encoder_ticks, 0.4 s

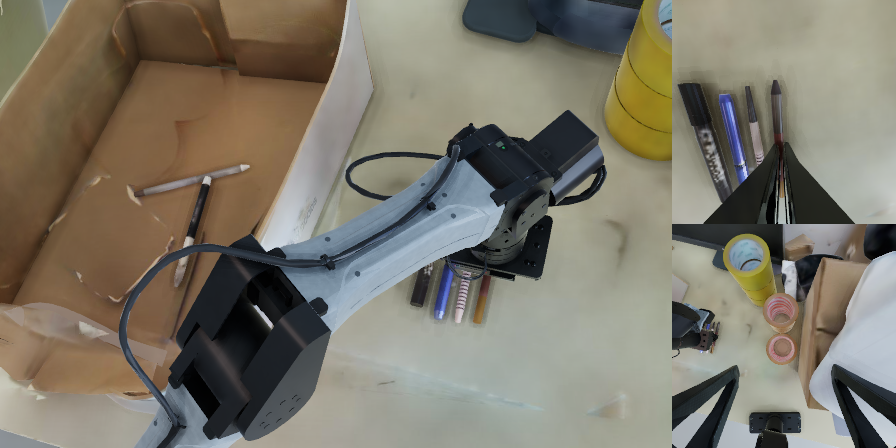R joints -13 76 99 -84 -7 -11, 274 -352 310, 50 1 -87, 0 -100 -1, 98. L joints -49 142 124 -66 -4 -36, 338 -61 17, 12 -3 -99, -22 -97 0, 7. Camera 0 -1 855, 41 12 -90, 5 -99 -11
1900,2912,3175,1094,1972,1925,98,1488,3662,3455,1293,1998,1639,7

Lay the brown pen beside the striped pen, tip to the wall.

1900,2912,3175,1094,1972,1925,98,1487,3658,3443,1302,1998,1640,22
